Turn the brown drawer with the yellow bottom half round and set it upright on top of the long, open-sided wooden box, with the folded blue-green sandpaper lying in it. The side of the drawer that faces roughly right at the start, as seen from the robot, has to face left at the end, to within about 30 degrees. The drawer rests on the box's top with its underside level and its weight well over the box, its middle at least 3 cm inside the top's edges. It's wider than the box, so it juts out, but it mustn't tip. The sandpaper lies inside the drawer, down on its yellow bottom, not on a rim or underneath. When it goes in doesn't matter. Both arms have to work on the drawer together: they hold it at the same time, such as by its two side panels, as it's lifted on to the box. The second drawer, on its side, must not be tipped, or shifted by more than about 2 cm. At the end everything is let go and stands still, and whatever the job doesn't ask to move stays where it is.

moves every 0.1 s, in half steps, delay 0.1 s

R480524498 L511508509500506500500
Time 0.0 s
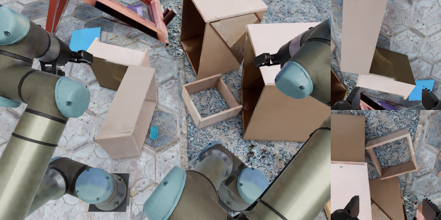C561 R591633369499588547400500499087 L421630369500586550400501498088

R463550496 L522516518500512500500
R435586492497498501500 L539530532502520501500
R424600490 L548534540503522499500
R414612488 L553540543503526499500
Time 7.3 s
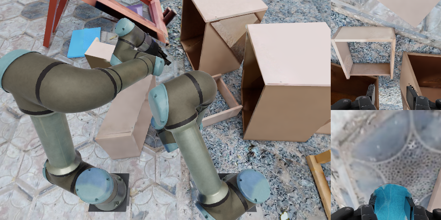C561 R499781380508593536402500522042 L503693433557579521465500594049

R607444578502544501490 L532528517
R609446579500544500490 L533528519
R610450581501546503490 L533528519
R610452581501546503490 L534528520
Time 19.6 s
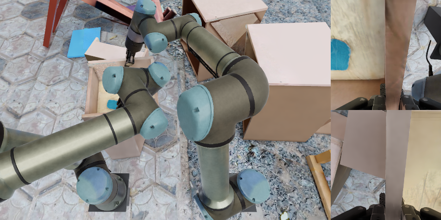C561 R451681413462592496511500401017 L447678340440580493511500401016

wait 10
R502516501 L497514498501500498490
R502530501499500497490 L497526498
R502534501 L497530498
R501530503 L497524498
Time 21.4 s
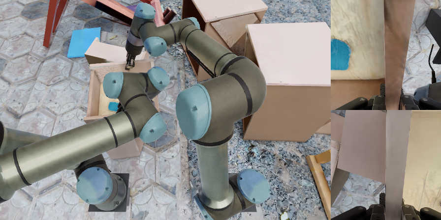C561 R451686413463593496511500401017 L447683340441581494510500401016

R502508501498500499535 L498502499498500499536
R503508499498500499525 L497502501499500502524
R503506499498500499512 L497500501499500502511
R503508499
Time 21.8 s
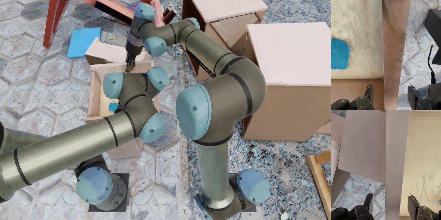C561 R451686413463593496511500401052 L446684339441581493511499401052

R502508497
R501506498
R500504500
hold
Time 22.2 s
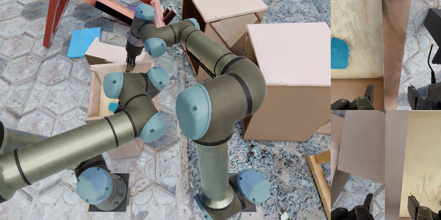C561 R451687413463593496510500401052 L446684339441580493510499401052

hold
R500468500 L500468500
R500438500 L500438500
R500406500500500500535 L500408500501500498536
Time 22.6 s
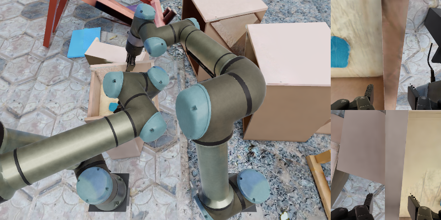C561 R451685413463593496510499401052 L446681339441580493510499401052

R499398502500500500535 L500404500500500500536
R500416500500500500534 L500422500500500500533
R500438500502500501521 L502446501500500500520
R501470498502500501507 L500478500500500500507
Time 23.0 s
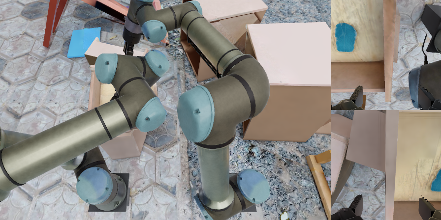C561 R451670413463593495510499401083 L446666339441580493510499401084

R500484500 L500488500
R500496500
R500496500
R500496500
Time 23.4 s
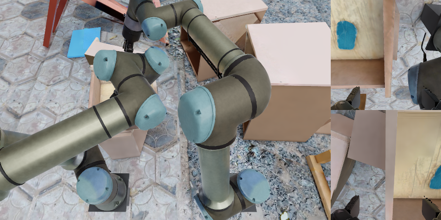C561 R451667413463593496510500401087 L446663339441580493510499401087

R500496500
hold
hold
hold
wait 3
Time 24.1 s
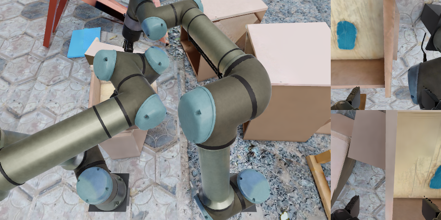C561 R451667413463593496510500401087 L446663339441580493510499401087

hold
hold
hold
hold
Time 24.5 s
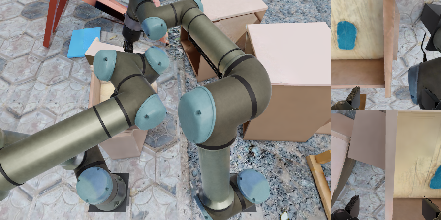C561 R451667413463593496510500401087 L446663339441580493510499401087

hold
hold
hold
hold
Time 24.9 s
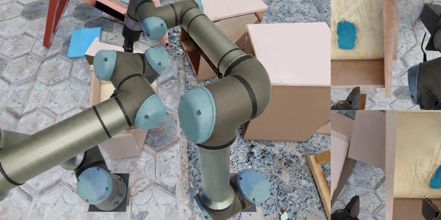C561 R451667413463593496510500401087 L446663339441580493510499401087

done
